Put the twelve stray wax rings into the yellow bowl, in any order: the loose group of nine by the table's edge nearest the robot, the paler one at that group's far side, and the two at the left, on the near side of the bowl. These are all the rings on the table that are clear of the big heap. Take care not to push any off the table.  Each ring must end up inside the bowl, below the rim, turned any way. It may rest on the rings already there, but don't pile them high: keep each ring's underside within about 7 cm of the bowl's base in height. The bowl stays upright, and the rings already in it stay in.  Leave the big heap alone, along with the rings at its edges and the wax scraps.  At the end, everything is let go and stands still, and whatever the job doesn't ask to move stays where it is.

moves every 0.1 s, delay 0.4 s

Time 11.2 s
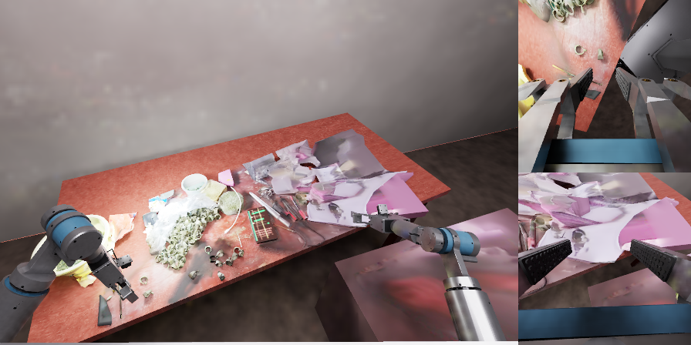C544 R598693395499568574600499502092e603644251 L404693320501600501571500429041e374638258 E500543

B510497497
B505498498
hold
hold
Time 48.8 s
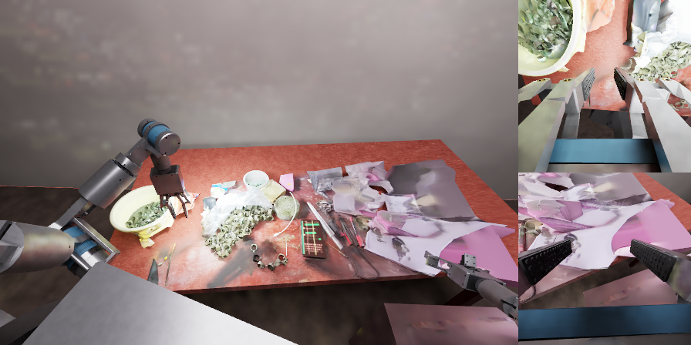C543 R650691350525568569594499467092e604642214 L433682384500600501599500514035e393621325 E521543

L566508486500506500500
L566508487500504500500
L559517489
L551525490
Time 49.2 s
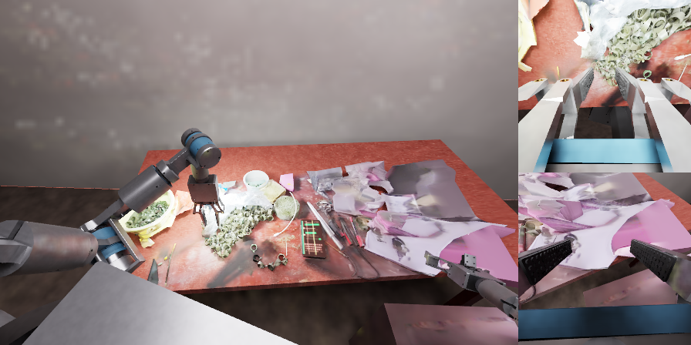C543 R650691350525568569594499467092e604642214 L462686379500600500600500501038e411622327 E521543

L531530494
L513534497
L504525499
L501516499
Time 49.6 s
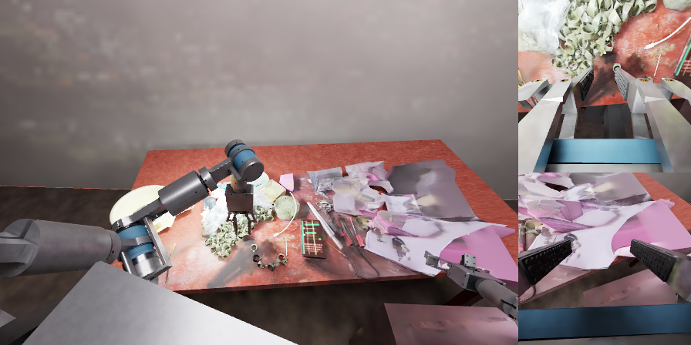C543 R650691350525568569594499467092e604642214 L488692374500600500600500496038e428620327 E521543

L500508500
hold
hold
hold
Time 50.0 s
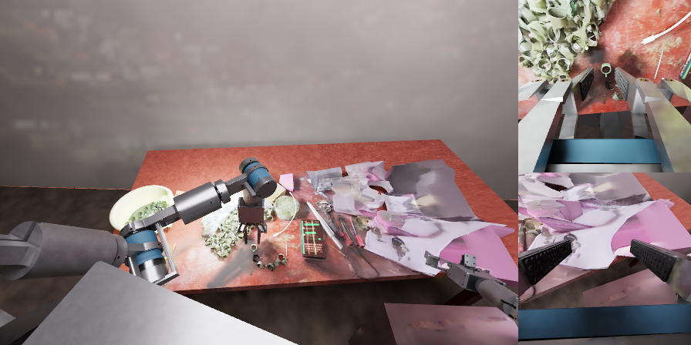C543 R650691350525568569594499467092e604642214 L494704372501600500600499496038e433621325 E521543

L501503499
L502507498
L502511498500501500500
L501513499
L500512500
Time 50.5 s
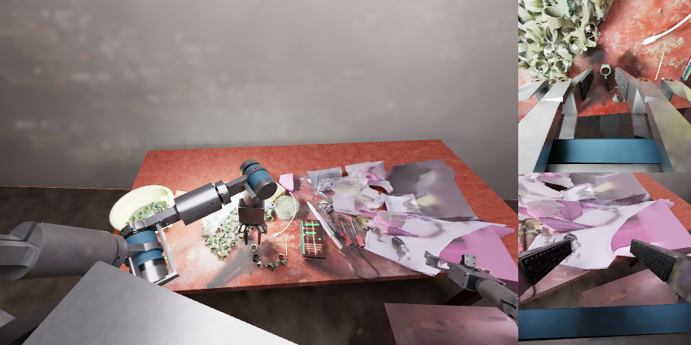C543 R650691350525568569594499467092e604642214 L494705373501600501600499496038e433621325 E521543

L500511500
L500508500
L500505500e496498504
L500502500500500500477e495498505
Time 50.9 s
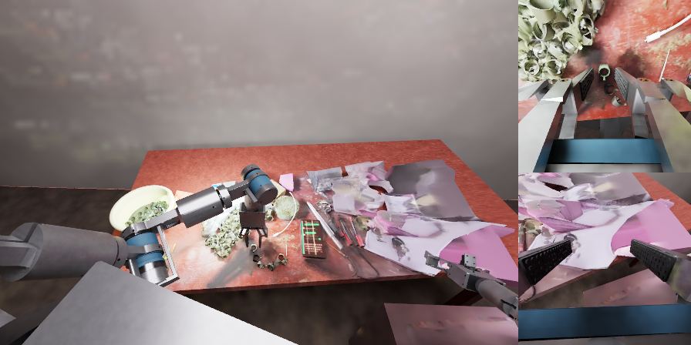C543 R650691350525568569594499467092e604642214 L495710372501600501600499495038e434622324 E521543

L500501500500500500477
L500500500500500500486
L500500500500500500495
L500500500500500500495
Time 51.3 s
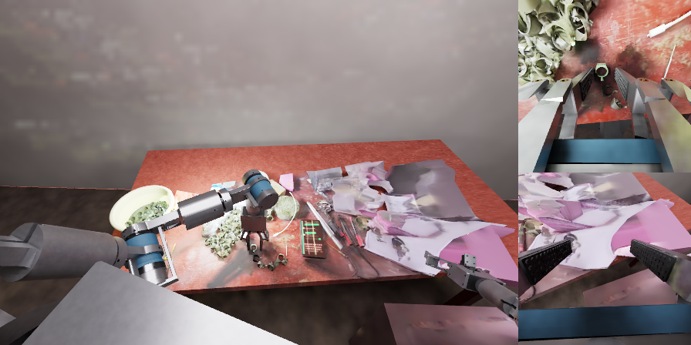C543 R650691350525568569594499467092e604642214 L496713371501600500600499494034e434622324 E521543

L500500499500500500495
L500492500500500500505
L500483500
L499467501
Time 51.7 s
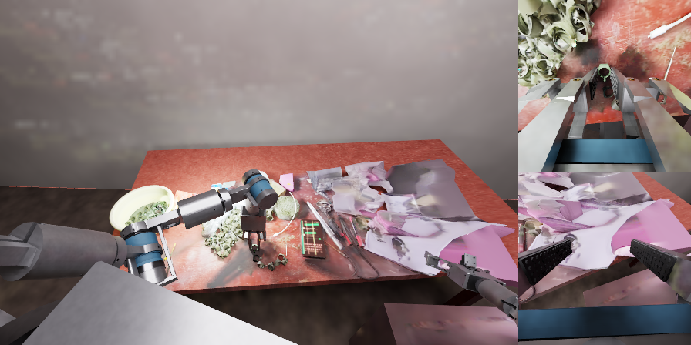C543 R650691350525568569594499467092e604642214 L496713372501600500600499494021e433621325 E521543

L498453501
L483453507
L469457513
L453471519501496500500
L442483524502493500500
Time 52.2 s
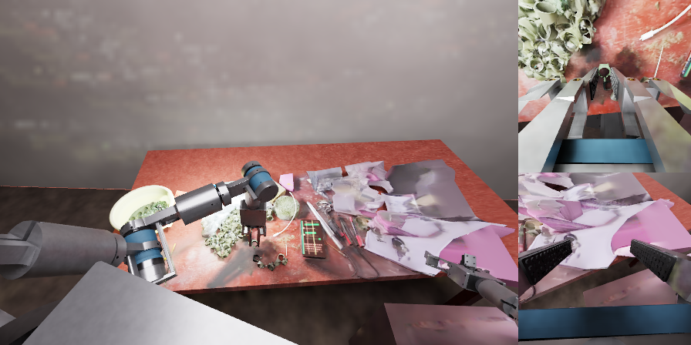C543 R650691350525568569594499467092e604642214 L496702371501600500600499494021e432620326 E521543

L437490525502490500500
L437492525502488501500
L437493525503486501500
L437493525504484500500
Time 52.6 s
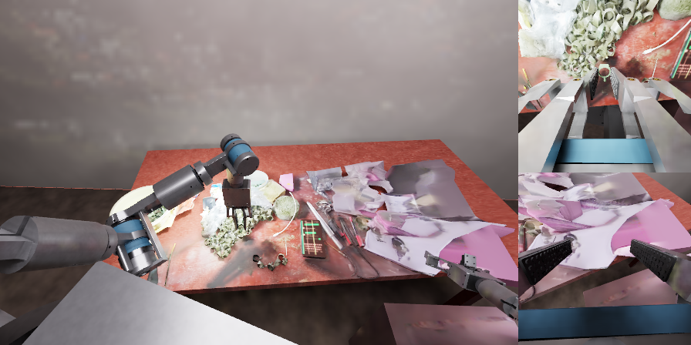C543 R650691350525568569594499467092e604642214 L480687378501600502600499498021e422618330 E521543

L435493526504483500500e470503492
L436493526504482499500e474501492
L437494524504482499500
L437494525504482499500
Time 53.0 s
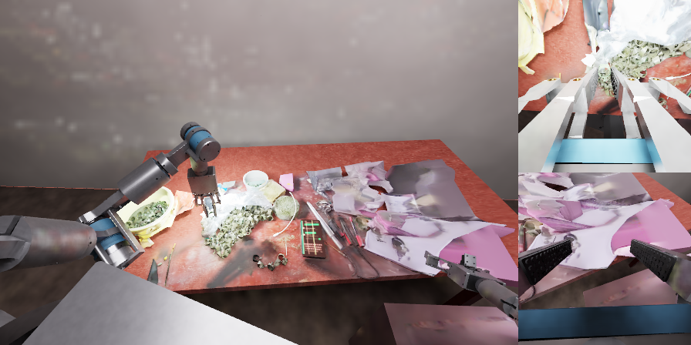C543 R650691350525568569594499467092e604642214 L453683390500600506598499517021e406619330 E521543

L437496525503483499500
L437498525503484499500
L442506524503486499500
L447513522503489499500
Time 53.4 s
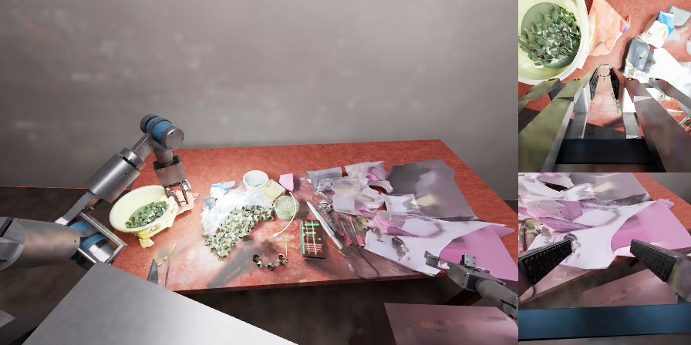C543 R650691350525568569594499467092e604642214 L426680401499599512590496543021e393619327 E521543

L464528516502492499500
L480540511501494499500
L491537506
L498528503
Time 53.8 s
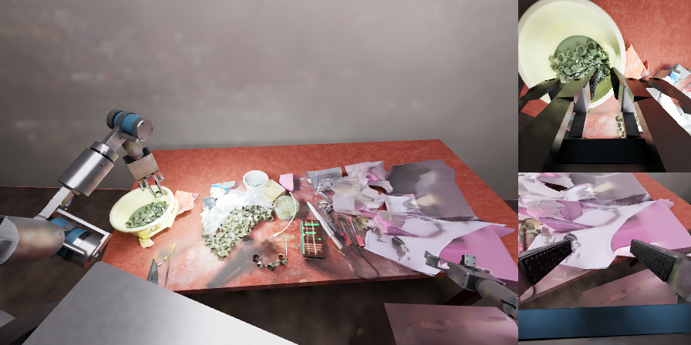C543 R650691350525568569594499467092e604642214 L400682411498599516578492562021e384616326 E521543

L500519502
L500513501
L500507500500501501514e505503499
L500502500500501501512
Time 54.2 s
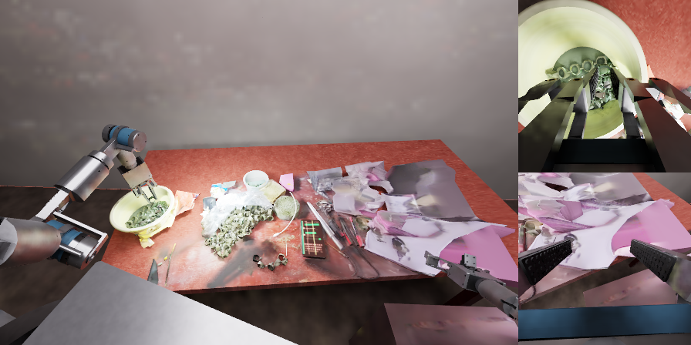C543 R650691350525568569594499467092e604642214 L391696416498599517573490567021e382617325 E521543

L500500500500500500508
hold
hold
hold
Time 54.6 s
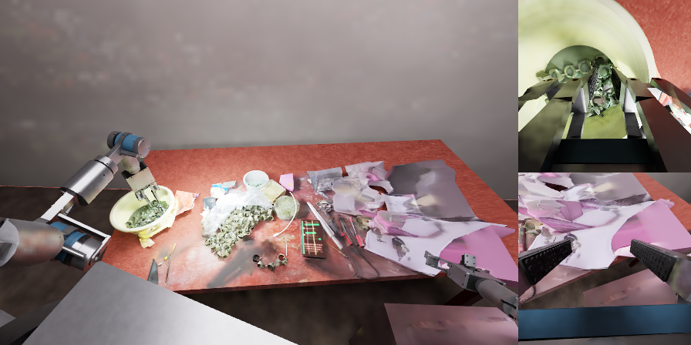C543 R650691350525568569594499467092e604642214 L391701417497598517574491567028e384618324 E521543

hold
L500492499
L500483498
L502468497
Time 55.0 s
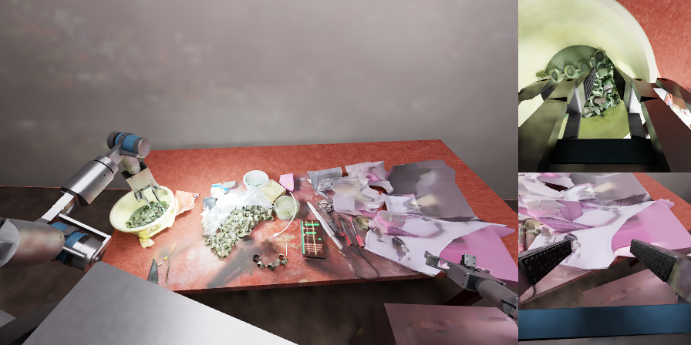C543 R650691350525568569594499467092e604642214 L391701416497598517574491567031e384618324 E521543

L504456494
L519459487
L532468480500499499500
L546483474499498499500
